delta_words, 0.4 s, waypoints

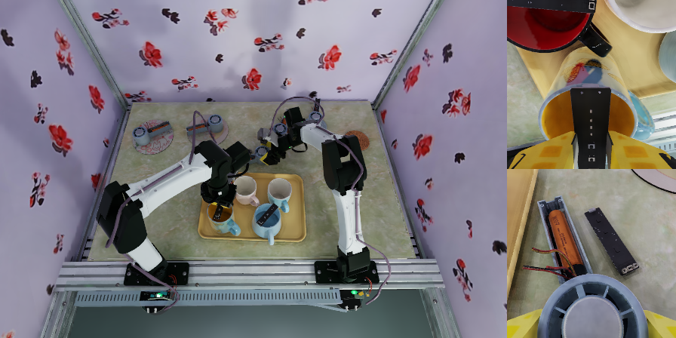R 44 913 613, -76 65 1, 3 2 100, 59. L -96 807 353, -1 100 -7, 96 -1 -28, 19. Camera 960, 1 86 51, 100 -1 0

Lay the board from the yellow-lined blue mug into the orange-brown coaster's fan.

R right 0 tipaway 0 close 41 L left 17 up 24 away 64 tipnear 1 ccw 30 tipleft 1 close 19
